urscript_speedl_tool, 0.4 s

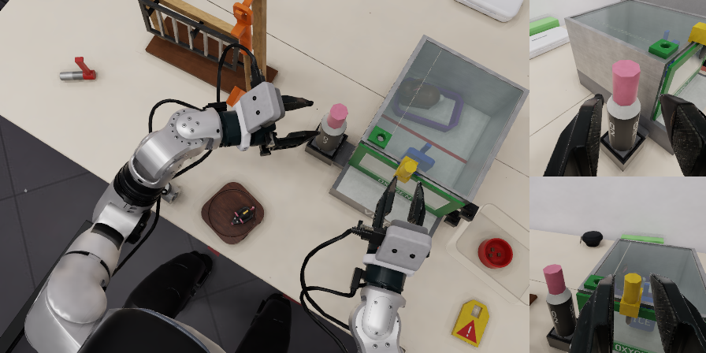R 182 621 135, 29 1 96, 96 -5 -29, 27. L 64 673 249, 95 25 21, 22 -1 -98, 42. Camera 849, 0 97 24, 100 0 0

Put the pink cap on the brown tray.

speedl(in_tool([0.001, -0.001, -0.001, 0.01, 0.01, 0.00]), a=5) # right
rq_move(168) # right
speedl(in_tool([-0.001, -0.003, 0.004, 0.02, -0.01, 0.01]), a=5) # left
rq_move(122) # left
